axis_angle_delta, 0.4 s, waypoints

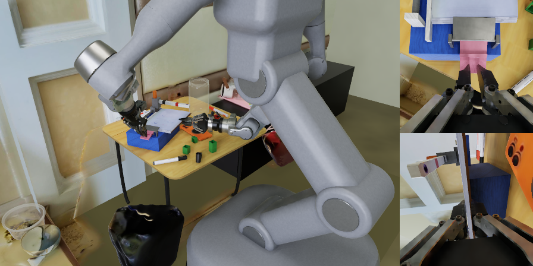R 411 -21 71, 85 53 0, 1 -1 -100, 11. L 394 187 85, 20 -46 -86, -92 -40 0, 12. Camera -568 827 713, 62 -62 -48, -70 -71 0

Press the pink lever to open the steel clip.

right position: -0.9 2.6 0.0; rotation: 0.47 0.34 0.82 1.1; gripper: 0.0
left position: 0.0 0.0 0.0
